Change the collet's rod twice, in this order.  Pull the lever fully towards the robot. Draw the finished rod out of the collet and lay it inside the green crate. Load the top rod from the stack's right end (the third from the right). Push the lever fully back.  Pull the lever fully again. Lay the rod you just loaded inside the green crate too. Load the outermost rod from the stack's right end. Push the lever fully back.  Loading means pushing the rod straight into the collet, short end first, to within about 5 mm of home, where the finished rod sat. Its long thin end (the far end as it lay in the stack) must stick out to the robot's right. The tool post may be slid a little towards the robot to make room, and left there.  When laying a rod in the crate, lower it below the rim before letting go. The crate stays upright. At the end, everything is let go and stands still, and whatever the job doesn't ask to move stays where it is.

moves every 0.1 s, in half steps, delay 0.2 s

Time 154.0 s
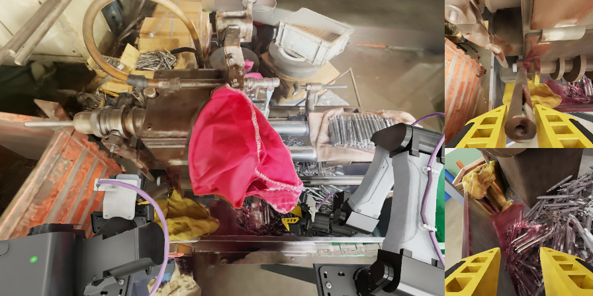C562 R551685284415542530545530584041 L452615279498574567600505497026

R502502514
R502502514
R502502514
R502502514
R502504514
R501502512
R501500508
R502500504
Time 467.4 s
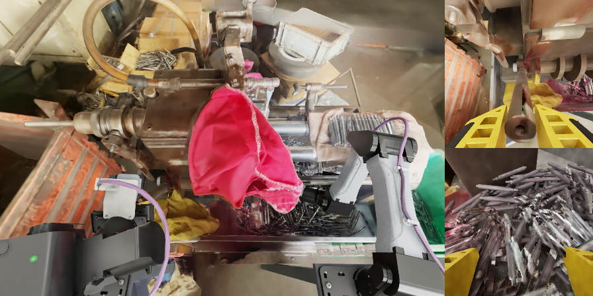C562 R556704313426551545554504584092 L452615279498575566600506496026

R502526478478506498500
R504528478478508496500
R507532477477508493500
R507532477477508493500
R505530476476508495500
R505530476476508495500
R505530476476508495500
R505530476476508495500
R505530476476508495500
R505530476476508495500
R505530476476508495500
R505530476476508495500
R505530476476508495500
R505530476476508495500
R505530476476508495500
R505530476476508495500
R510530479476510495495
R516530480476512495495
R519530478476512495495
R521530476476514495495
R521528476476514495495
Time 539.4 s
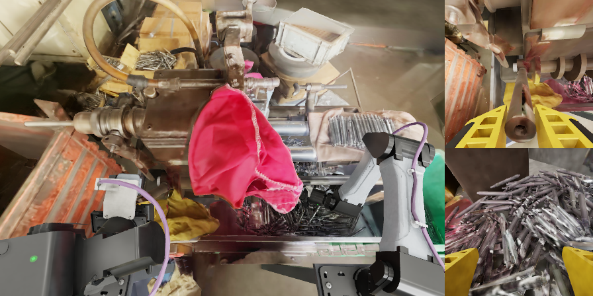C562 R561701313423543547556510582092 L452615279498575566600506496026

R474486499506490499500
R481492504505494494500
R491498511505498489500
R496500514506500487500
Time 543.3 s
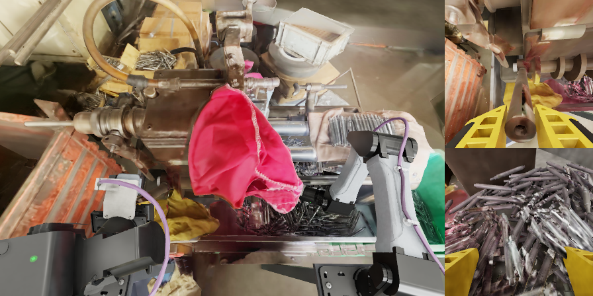C562 R557704314427551545554504584092 L452615279498575566600506496026

R502502504500502496500
R502504504499504494500
R502508504497504492500
R504512504495506489500
R506512503495506489500
R508514503495506489500
R508510505495506491500
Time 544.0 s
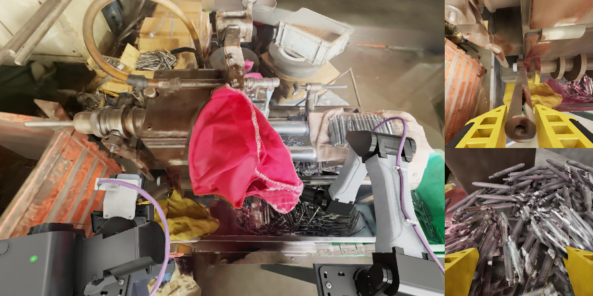C562 R557705314429553545555503583092 L452615279498575566600506496026

R508510505495506491500
R508510505495506491500
R508510505497506492500
R508510503497506494500
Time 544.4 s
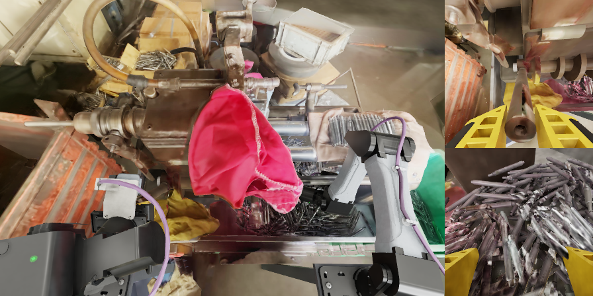C562 R557705314429554545555503583092 L452615279498575566600506496026

R508508503497506494500
R508508503497506494500
R508508503497506494500
R508510503497506494500
R508508503497506494500
R508508503497506494500
R508508503497506494500
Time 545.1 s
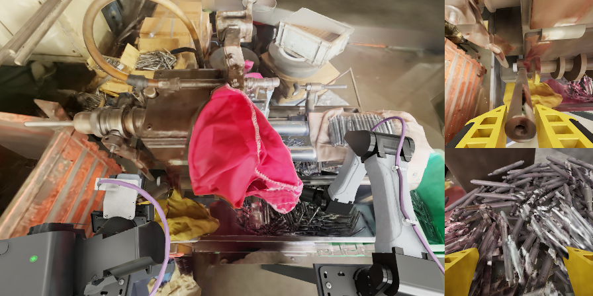C562 R557705314429554545555503583092 L452615279498575566600506496026

R508508503497506494500
R508508503497504494500
R508508503496504496500
R508510499494506495500
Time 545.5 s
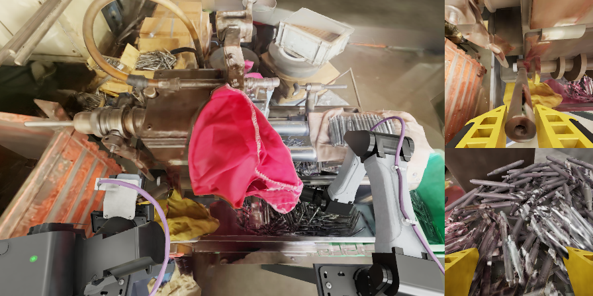C562 R557705314430555546556502583092 L452615279498575566600506496026

R509512495492506495500
R511512493490506497500
R511514489488508497500
R512514485488506497500
R512514483488506497500
R510514481488504497500
R512512481488504497500
R513514477488504497500
R513514475488502497500
R513514473488502497500
R513512473488502499500
R511512471488502499500
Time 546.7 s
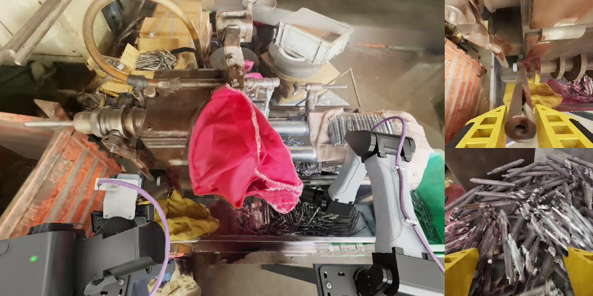C562 R557705314430555545555502583092 L452615279498575566600506496026

R509512471488502499500
R509512471488500499500
R507510473490500501500
R505508474492500501500
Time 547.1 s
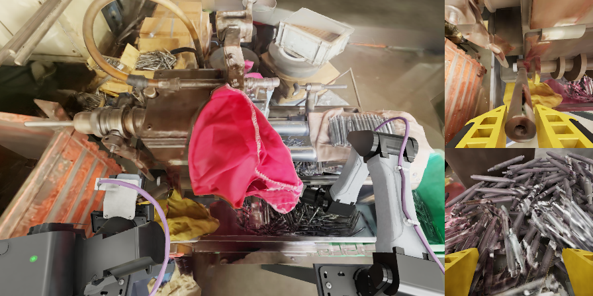C562 R558706312431557545556503583092 L452615279498575566600506496026

R503506476492500501500
R501506476492500503500
R499506476492500503500
R499506476492500503500
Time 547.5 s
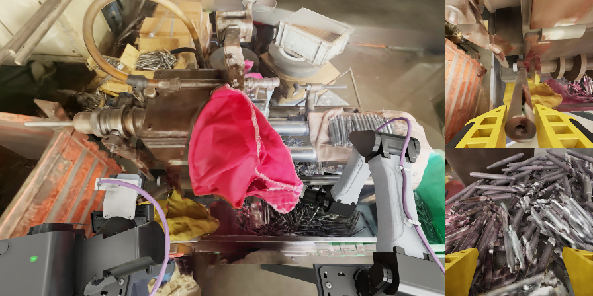C562 R559706312431557545556502583093 L452615279498575566600506496026

R499506476492498503500
R499506476490500503500
R499506476490500503500
R499506476490500503500
R499506476490500503500
R499506476490500503500
R499506476490500503500
R499506476490500503500
R503498476493500511500
R506490479494502519500
R497474475497498530500
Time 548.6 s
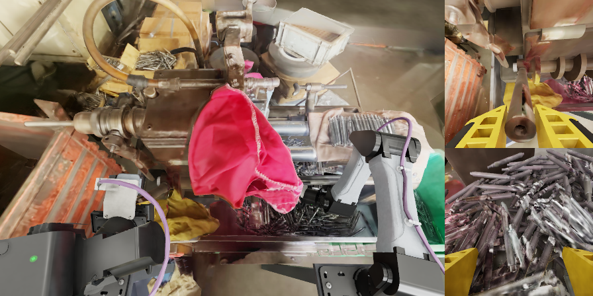C562 R559706312431557545556502583093 L452615279498575566600506496026

R485460474502492538500
R490462483504494537500
R501462494508498535500
R521468510511506525500
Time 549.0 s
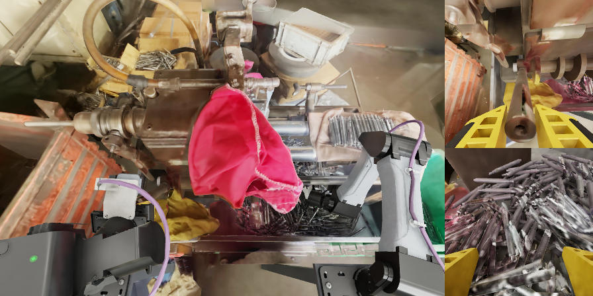C562 R561703309426550545557511582093 L452615279498575566600506496026

R528474521516506518500
R525478525517504512500
R521482527517502510500
R517482524517502506500
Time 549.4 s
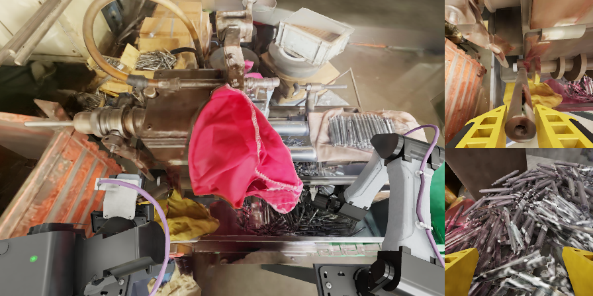C562 R566701310425544550561516577093 L452615279498575566600506496026

R515484524517500506500
R515484524518500504500
R515484524518500504500
R517484524518500504500
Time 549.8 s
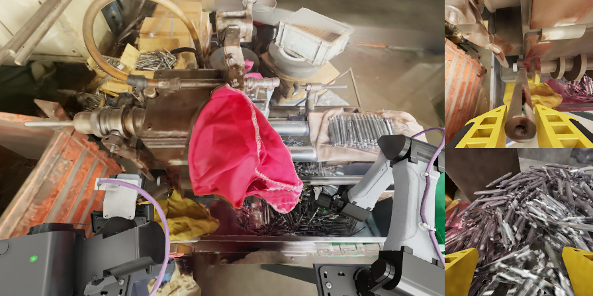C562 R568701310427544552564516575093 L452615279498575566600506496026

R513484524518500504500
R508484521518498504500
R504484519518496504500
R502484520518496504500
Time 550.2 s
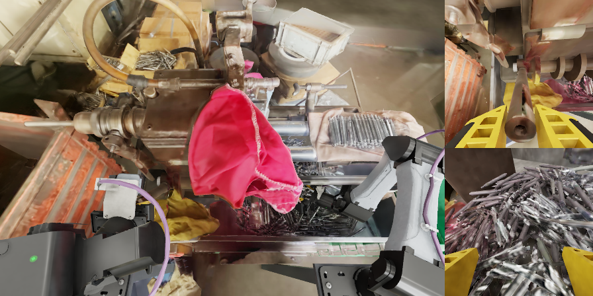C562 R571701311428543555566516574093 L452615279498575566600506496026

R502484520518496504500
R500484518518496504500
R500486518518496504500
R500486518516496504500
R500486518516496504500
R500486518516496504500
R500486518516496504500
R500486518516496504500
R500486518516496504500
R500488514514496504500
R499490510512496501500
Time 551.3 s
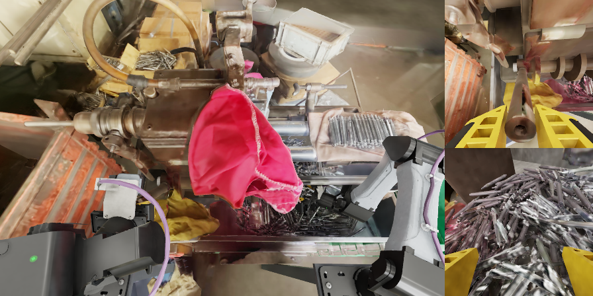C562 R571700312428542555565516574093 L452615279498575566600506496026

R498496504508498501500
hold
hold
hold
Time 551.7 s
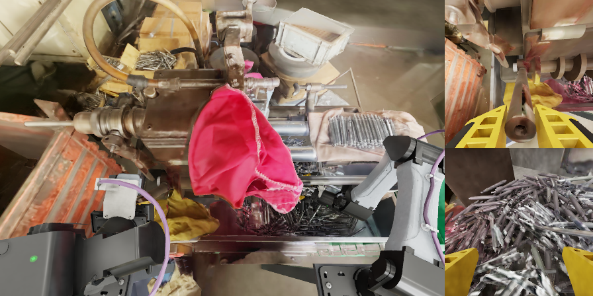C562 R571699314427539556565512575093 L452615279498575566600506496026

hold
R496502496
R496504496
R497504494
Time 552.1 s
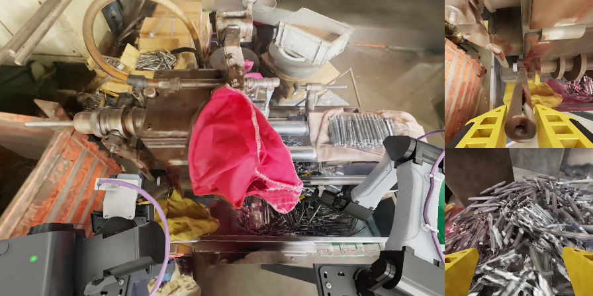C562 R571699314427538557564511576093 L452615279498575566600506496026

R497504494
R497504494
R476502495500492500500
R454500495502484498500
R458500495500486498500
R453502493500484496500
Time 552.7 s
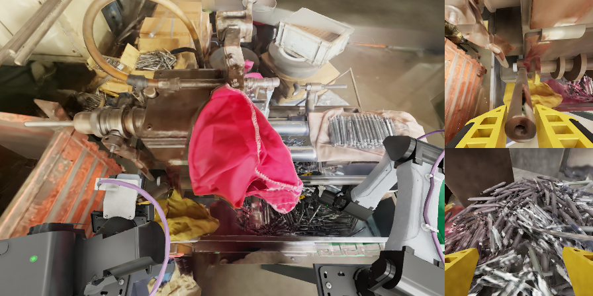C562 R571699315426538556564510576093 L452615279498575566600506496026

R459502491500488496500
R461504490498488496500
R463508490499490492500
R469510489497492490500
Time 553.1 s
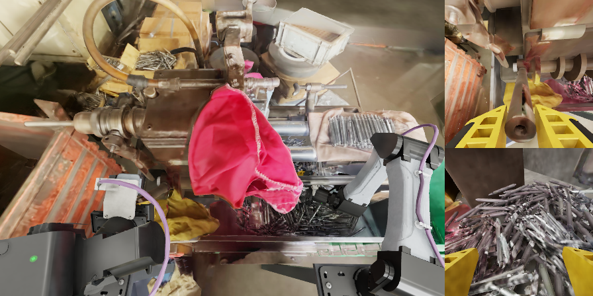C562 R564698315422537551556506582093 L452615279498575566600506496026

R477514491497496488500
R481516494496498485500
R486520498496500483500
R488524501496500481500
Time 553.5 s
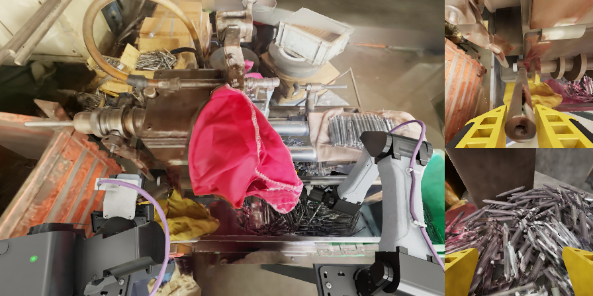C562 R559698314420537546551503586093 L452615279498575566600506496026

R492524503496502479500
R496520504496502483500
R498518502498504486500
R500514502497504490500
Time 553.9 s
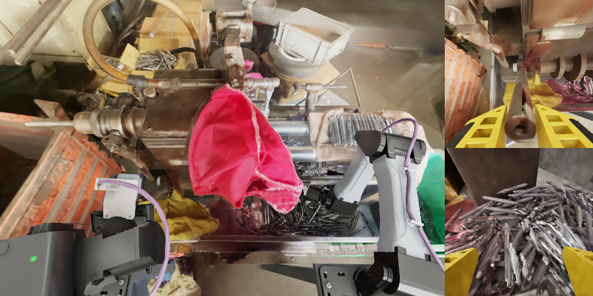C562 R557699314421541545550501587093 L452615279498575566600506496026

R500514502497504490500
R500514500495504491500
R500514498495502491500
R498514498495502493500
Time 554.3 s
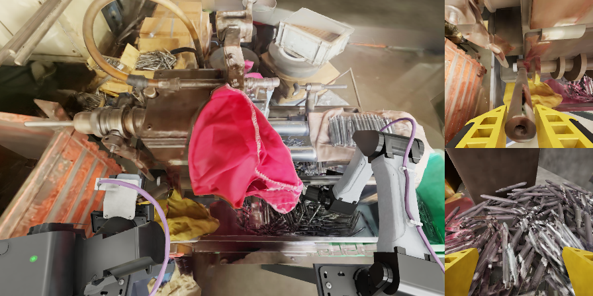C562 R557699315422542546550499587093 L452615279498575566600506496026

R498514496495502493500
R498514498495502491500
R500514498495502491500
R500514498495502493500
R498514496495502493500
R498514498495502493500
R500520498493504489500
R502526500490506485500
R502530500488508481500
R502532500488508481500
R502530500488508481500
R504528502490508483500
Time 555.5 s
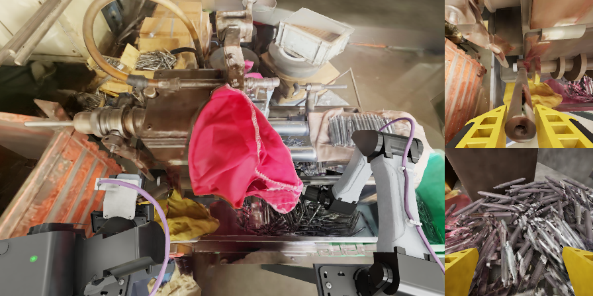C562 R557701315424546546551499586093 L452615279498575566600506496026

R504524502492506485500
R504520500493504487500
R502516500495504489500
R500516498495504491500
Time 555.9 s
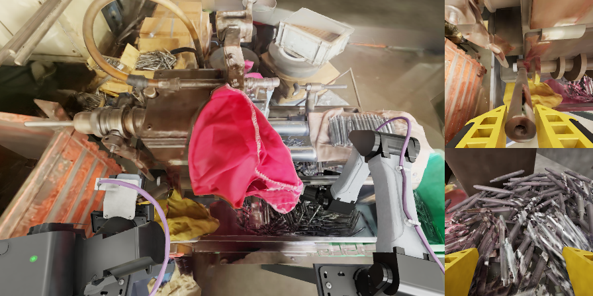C562 R557703315427550546553499585093 L452615279498575566600506496026

R500514500495504491500
R500514500495502491500
R500514500495502491500
R500514500495502491500
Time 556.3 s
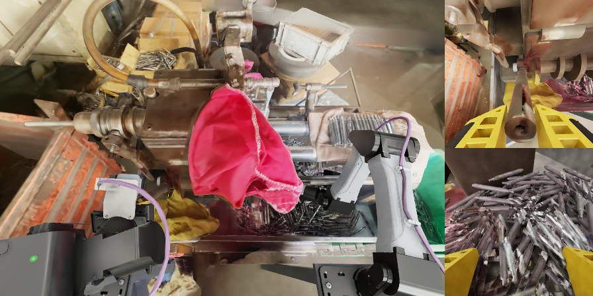C562 R558703315427550547553499585093 L452615279498575566600506496026

R500514498495502491500
R500514498495502491500
R500514498495502491500
R500514498495502491500
R500514498495502491500
R500512498497502494500
R500508498496502496500
R500506498
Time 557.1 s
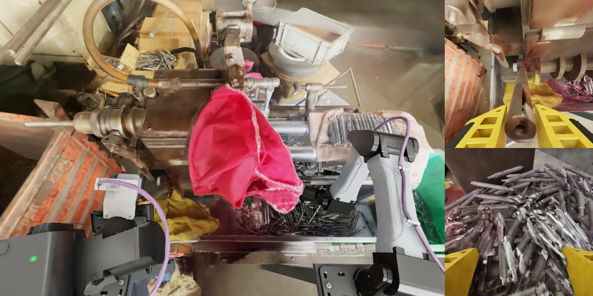C562 R558704315429552546553498584093 L452615279498575566600506496026

R500504498
hold
hold
hold
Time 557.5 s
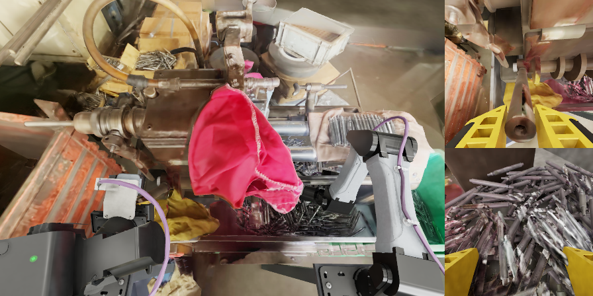C562 R558704315429553546554498584093 L452615279498575566600506496026

R498504500
R496506502498500496500
R498508502497502494500
R500510502497502494500
R504508502496504496500
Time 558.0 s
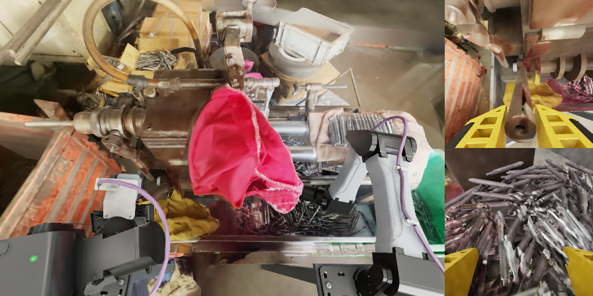C562 R557705315430555546554498584093 L452615279498575566600506496026

R504506500496504496500
R504506500496504498500
R504506500496504498500
R506506501
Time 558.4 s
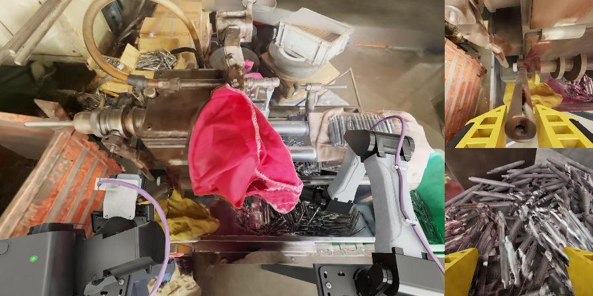C562 R557705315430555546553498584093 L452615279498575566600506496026

R504506498
R504506498
R506506501
R506506501
R504506498
R504506498
R504506498
R506506501
R506508501492508501500
R506508501485512504500
R506508499486512502500
R506508499488512503500
R506508499488510501500
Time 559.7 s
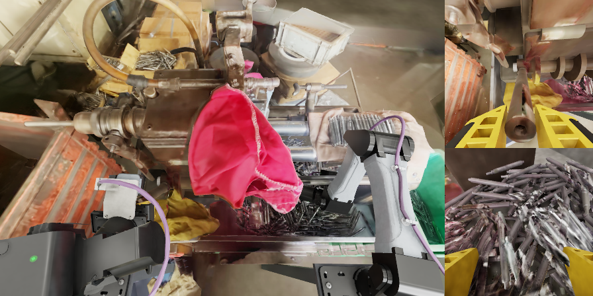C562 R557705315430555546555500584093 L452615279498575566600506496026

R508510501490508499500
R506508501494506497500
R506508499494506497500
R506508499494506497500
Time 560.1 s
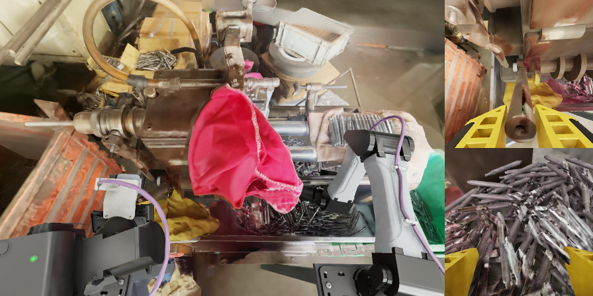C562 R557705315430555546556503583093 L452615279498575566600506496026

R506508501494506497500
R506508501494506497500
R506508501494504497500
R506508499494504497500
R506508501494504497500
R506508499494504497500
R506508497494506497500
R509510495492506497500
R509510491490506497500
R511512491490508499500
R513512489488508499500
R513512489488508499500
R516512486486510500500
R516512486486510500500
R514512483486510500500
R514512479484510502500
R517512478482510502500
R517514476482510502500
R517514476482510502500
R517514476482510502500
R515512477484510502500
R510508483488506503500
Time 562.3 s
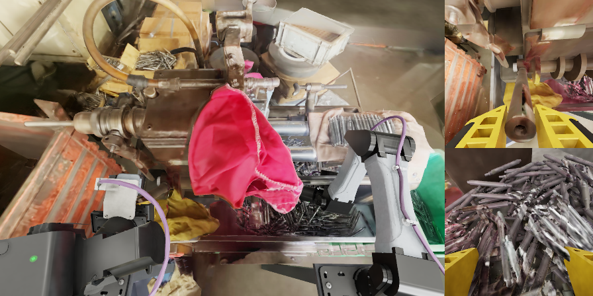C562 R558706314431557545558507581093 L452615279498575566600506496026

R508506483490506503500
R508506483490506503500
R510506485492506501500
R508506485490506501500
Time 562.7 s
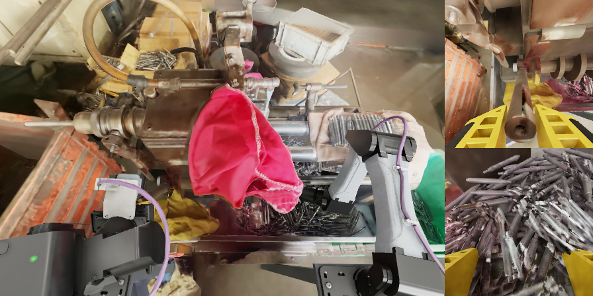C562 R558706314431557545558507581093 L452615279498575566600506496026

R508506483490506503500
R508506483490506503500
R508506483490506503500
R508506483490506503500
R508506483490506503500
R508506485490506501500
R506506487492504501500
R502506486492502499500
R502506486492502499500
R502506486492502501500
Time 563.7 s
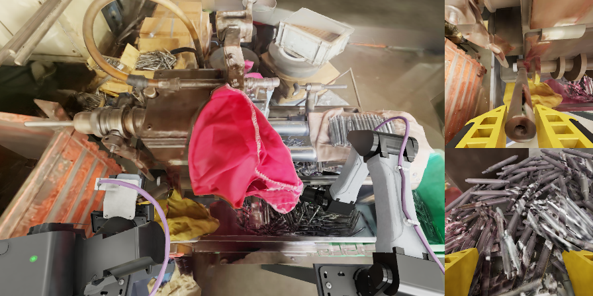C562 R559706314431557546560508580093 L452615279498575566600506496026

R502506486492502499500
R502506486492502499500
R502506486492502501500
R502506486492502499500
R502506486492502499500
R502506486492502499500
R500500480493500507500
R501492474492498513500
R496476467503492525500
R488460464512484534500
R479458453521474527500
R468460446526466521500
R464464446528466515500
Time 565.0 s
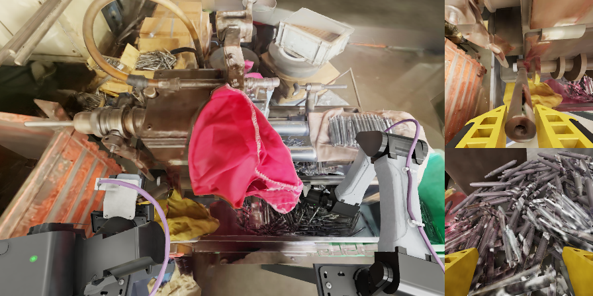C562 R561703311427551546559513579093 L452615279498575566600506496026

R472468467529472511500
R481472476523478509500
R486478478519482506500
R488480479516486504500
